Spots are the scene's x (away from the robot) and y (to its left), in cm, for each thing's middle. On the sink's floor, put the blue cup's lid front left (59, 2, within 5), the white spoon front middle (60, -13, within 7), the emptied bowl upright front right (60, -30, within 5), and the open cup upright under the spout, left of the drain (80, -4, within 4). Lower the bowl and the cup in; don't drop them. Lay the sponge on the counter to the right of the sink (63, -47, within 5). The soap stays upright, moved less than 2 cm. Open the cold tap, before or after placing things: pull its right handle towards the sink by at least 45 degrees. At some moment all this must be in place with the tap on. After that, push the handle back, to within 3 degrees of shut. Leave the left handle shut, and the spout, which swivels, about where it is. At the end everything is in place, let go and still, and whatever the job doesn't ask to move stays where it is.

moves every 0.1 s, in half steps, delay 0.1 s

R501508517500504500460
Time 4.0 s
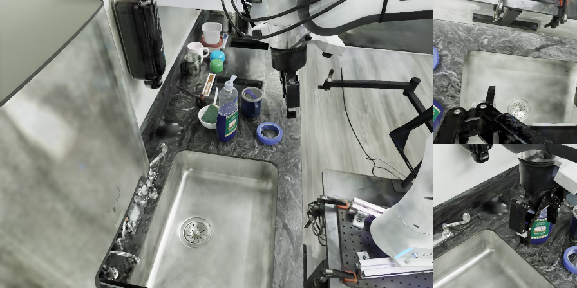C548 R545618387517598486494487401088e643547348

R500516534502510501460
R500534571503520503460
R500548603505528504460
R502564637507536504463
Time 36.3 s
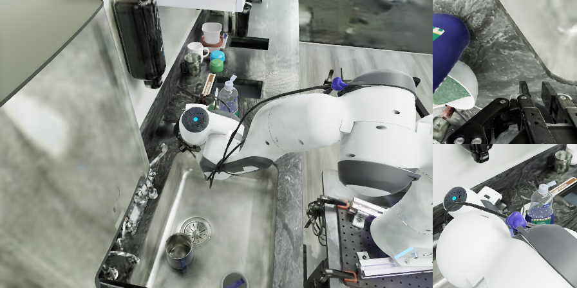C548 R479695435494582556425533443021e567588337

R509454640527544494500
R506460624525538495500
R501470593518530495500
R499476569514522496500
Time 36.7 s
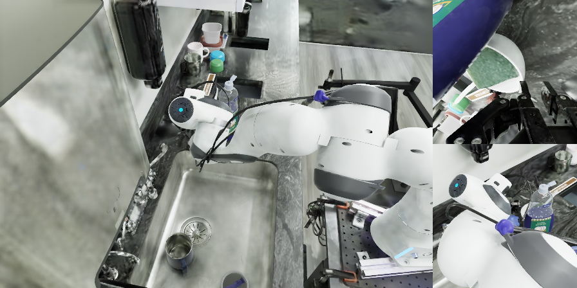C548 R482690456508574567416541465021e562599341

R497484541507514498500
R497490522503510499500
R499488510501508498500
R499482504498506499500
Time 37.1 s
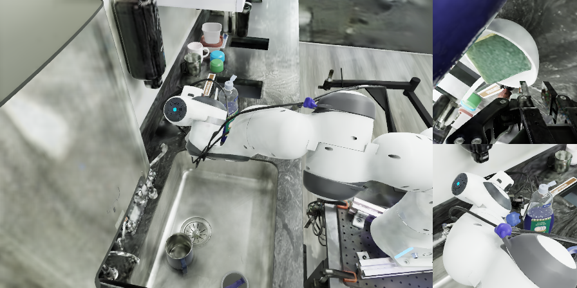C548 R482691463513570570415544472021e560605345

R500478500
R501476498
R503476499
R503476499
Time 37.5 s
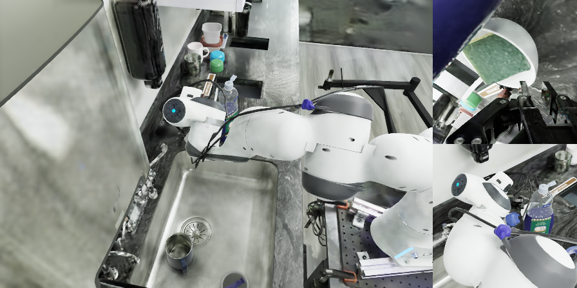C548 R482691463514570570415545472021e559606346

R503478497
R503484497
R502492492
R502498492
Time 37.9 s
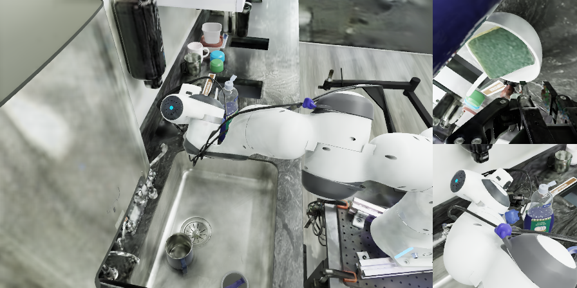C548 R482689464515570570415545474021e559606346

R502502492
R502504494
R502506494
R502506494
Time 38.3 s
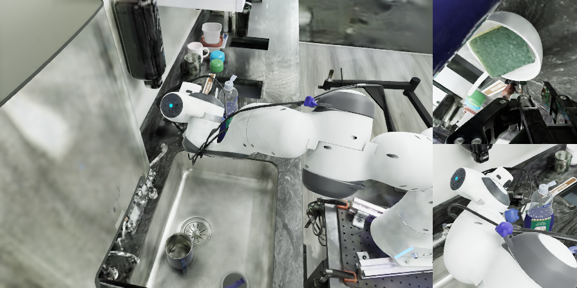C548 R482688463515570570414544474021e560605346

R504506495
R503504497
hold
hold
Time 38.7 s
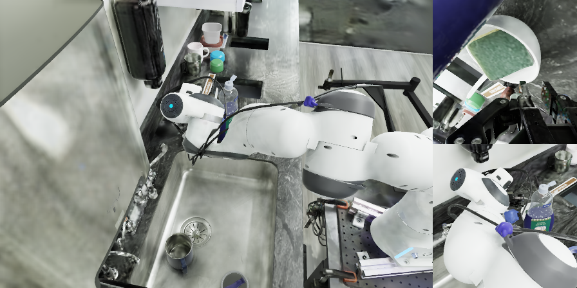C548 R482689463515571569414544474021e560605346

hold
hold
hold
hold
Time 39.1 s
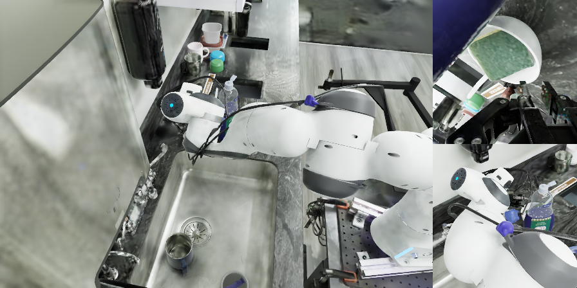C548 R482689463515571569414544473021e560605346

hold
R498518512
R498536520
R499554529
R497564537
R492560537506498500500
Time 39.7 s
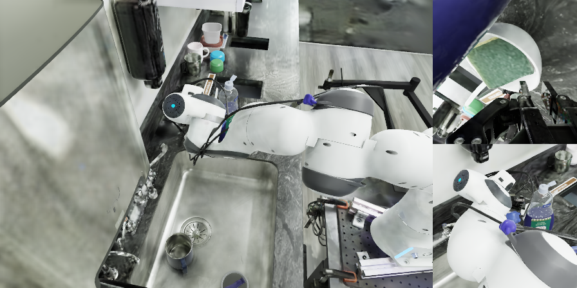C548 R484693464516573567414543473021e560606348

R487550534508498501500
R483534526508498501500
R481520519508498502500
R481512515508498502500
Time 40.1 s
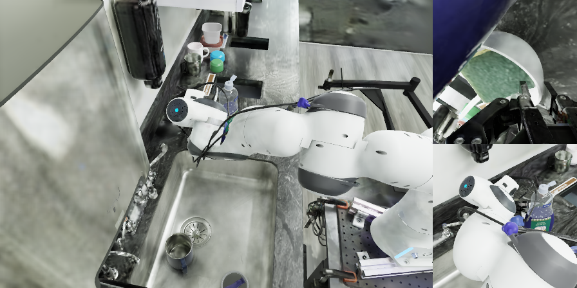C548 R485699466516572567415544472021e559609350

R481508513506500502500
R483506513506500502500
R486508512506500502500
R490508511
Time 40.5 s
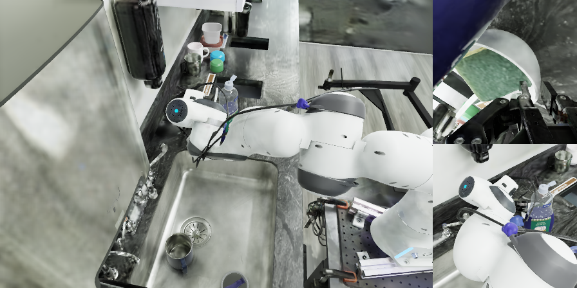C548 R483699467515572568415544472021e559610350

R493508510
R496504507
R498498506
R499494502
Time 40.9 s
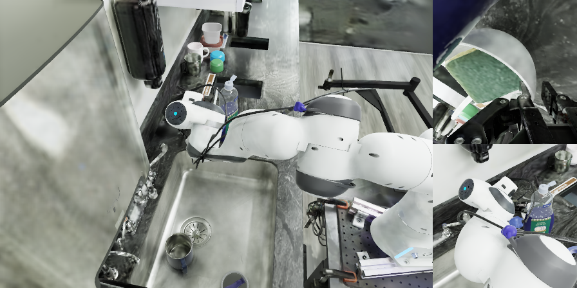C548 R482701468515571569414544473021e558613351

R502492501
R503494499
R503496497
R504498495
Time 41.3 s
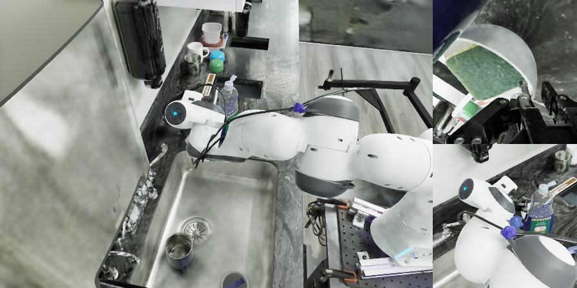C548 R482700469514571569414544473021e558613352

R504500495
R504500495
R504500495
R504500495
R505500497
R505500497
R505500497
R505498497
R503498499
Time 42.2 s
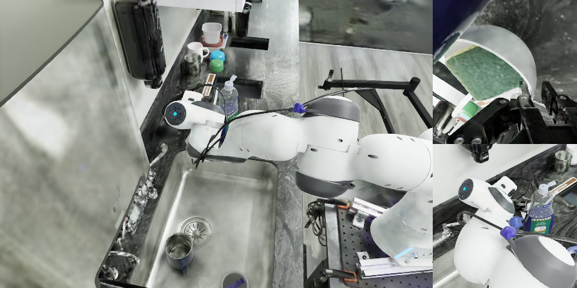C548 R482700468514571569414544473021e558613351

R503498499
hold
hold
hold
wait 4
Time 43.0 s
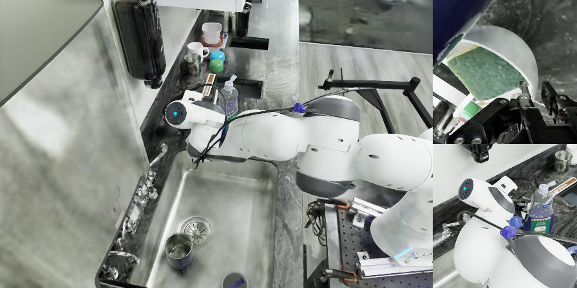C548 R482700468515571569414544473021e558613351

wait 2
R500500500500500500478
R500500500500500500478
R500500500500500500481
R500500500500500500491
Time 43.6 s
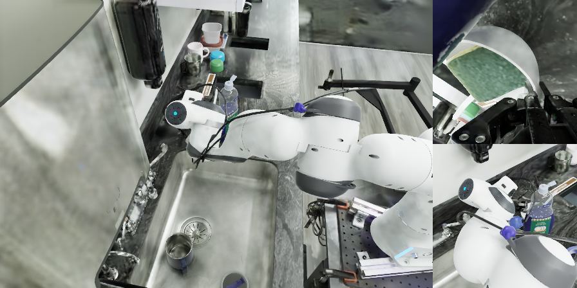C548 R483700468515571569414544473007e558613351

R484486505500500500494
R467472510500500500494
R452458512500498500494
R441450514
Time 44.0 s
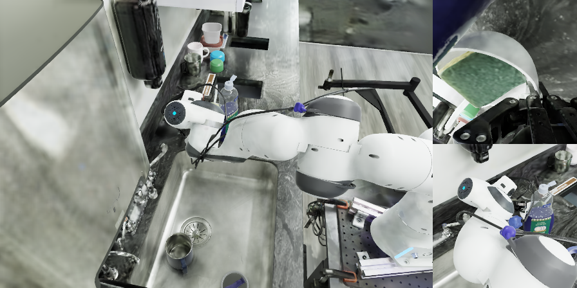C548 R481699468515571569414544474005e558613351

R438450490499494504494
R438454465498488508494
R440462420496482513494
R441464384496476518494
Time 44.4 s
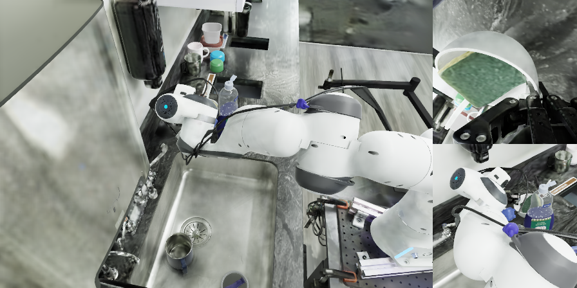C548 R473692465511571569413541472005e559611351

R454470355496476520494
R473476338494480519494
R499486336494488517494
R518492342496494513494
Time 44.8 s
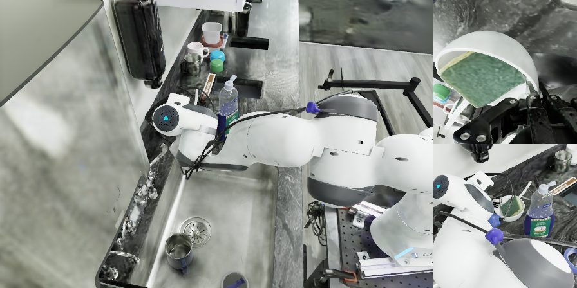C548 R464689444496573568414532461005e561603339

R538502350499504510494
R549508356500508506494
R562518367503516505494
R574524375503522503494
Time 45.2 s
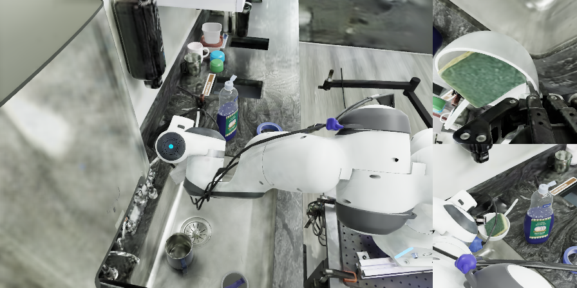C548 R467691418493575566412527461005e566597323

R596536399503534503494
R611544418503542503494
R622554453503550503494
R628560481506556502494
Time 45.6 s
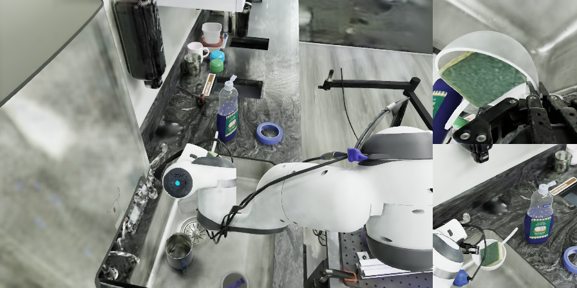C548 R481700399504575566407527475005e572596309

R623572508506568502494
R617584523508578502494
R595596537508586502494
R577606548508592502494
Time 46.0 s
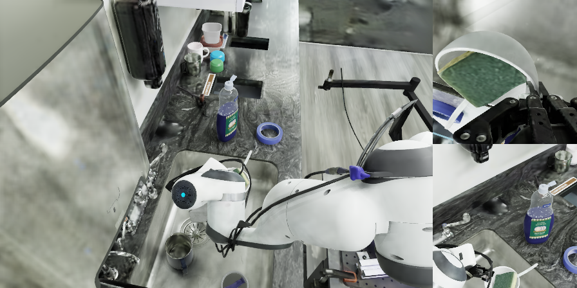C548 R503712396528575560404528509005e572599306

R541606549508576502494
R516604549508558502494
R494592538508534502494
R484580524508518501495
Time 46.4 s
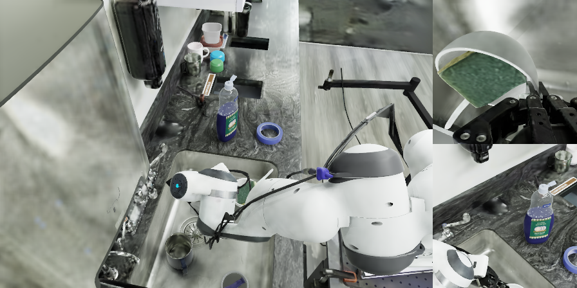C548 R515727400547575546414528543005e565609313

R479560514508508501495
R480544510506504500494
R481524513506502500494
R482512515
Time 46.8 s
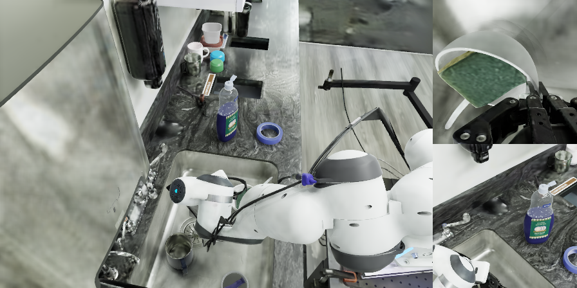C548 R514737400549574545416527547005e562616316

R484504518
R486504518
R488504519
R488506519
